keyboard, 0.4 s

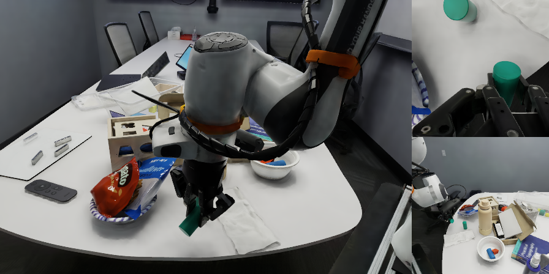R -4 384 431, -7 99 15, 78 15 -61, 29. Camera 457, 1 44 90, 100 -3 0

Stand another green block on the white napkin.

> a3 r24 s4 i13 q6 l7 x29
